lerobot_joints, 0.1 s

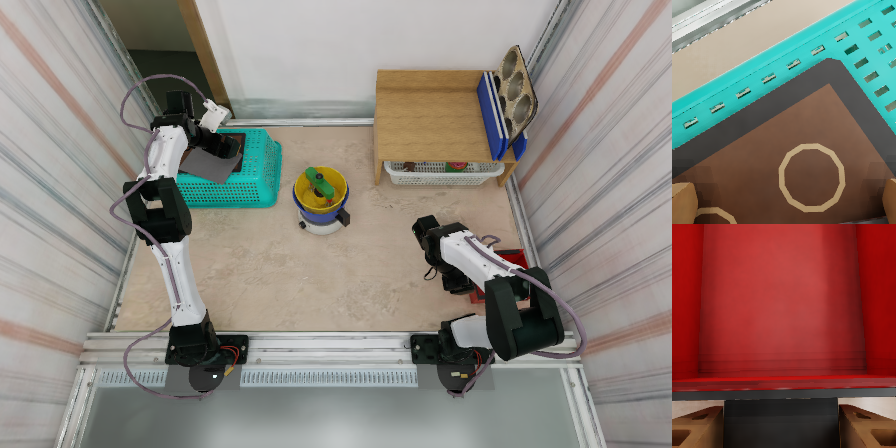R joints 17 76 37 -60 34 107, 172 -353 52, 2 -58 -82, -100 -3 0, 44. L joints 7 131 120 -47 21 32, 573 317 123, 53 -29 -80, -50 -86 -2, 79. Camera -168 -28 960, 48 1 -88, 0 -100 -1
{"right_j1.pos": 16.7, "right_j2.pos": 76.2, "right_j3.pos": 36.9, "right_j4.pos": -60.1, "right_j5.pos": 33.5, "right_j6.pos": 107.2, "right_grip.pos": 47, "left_j1.pos": 7.4, "left_j2.pos": 130.9, "left_j3.pos": 119.7, "left_j4.pos": -46.6, "left_j5.pos": 21.2, "left_j6.pos": 31.6, "left_grip.pos": 85}

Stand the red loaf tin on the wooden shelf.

{"right_j1.pos": 16.7, "right_j2.pos": 76.2, "right_j3.pos": 36.9, "right_j4.pos": -60.1, "right_j5.pos": 33.5, "right_j6.pos": 107.2, "right_grip.pos": 0, "left_j1.pos": 8.5, "left_j2.pos": 128.0, "left_j3.pos": 115.4, "left_j4.pos": -52.0, "left_j5.pos": 24.5, "left_j6.pos": 40.1, "left_grip.pos": 86}
